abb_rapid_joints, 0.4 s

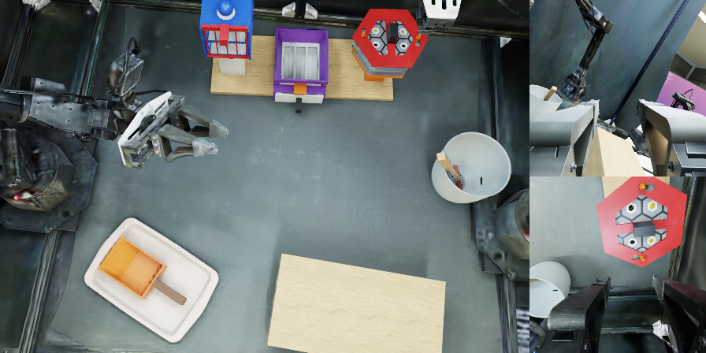R joints -46 7 -12 -1 94 -46, 285 -200 243, 1 -1 -100, 100 0 1, 39. L joints 19 -19 68 28 -69 -51, 20 111 280, -13 -96 27, -81 26 53, 33. Camera -225 24 916, 29 2 -96, 10 -99 1
T_ROB_R: MoveAbsJ [-45.8,6.8,-12.0,-0.7,93.9,-45.5], vmax, fine, tool0;
T_ROB_R: g_MoveTo 39.3;
T_ROB_L: MoveAbsJ [19.4,-19.3,67.9,27.8,-69.1,-50.9], vmax, fine, tool0;
T_ROB_L: g_MoveTo 33.2;

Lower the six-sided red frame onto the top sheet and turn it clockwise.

T_ROB_R: MoveAbsJ [-46.0,6.7,-11.8,-0.8,94.1,-46.1], vmax, fine, tool0;
T_ROB_R: g_MoveTo 39.7;
T_ROB_L: g_MoveTo 34.0;
